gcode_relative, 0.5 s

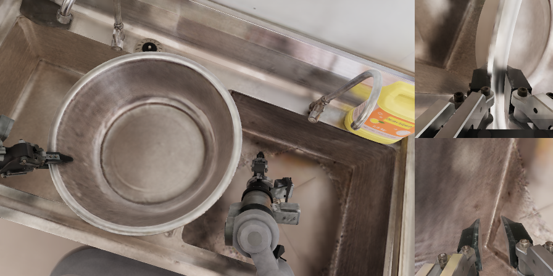R 466 -190 -53, 76 -7 -65, -63 -36 -69, 24. L 268 232 99, 37 -68 -63, 40 -50 77, 13. Camera 139 49 863, 34 -9 -94, 29 -94 19

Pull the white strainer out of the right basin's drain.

T1 G91 G1 X-31.8 Y-39.1 Z-49.2 A-6.8 B17.0 C6.6 S25.3
T2 G91 G1 X0.0 Y0.0 Z0.0 A0.0 B0.0 C0.0 S0.0
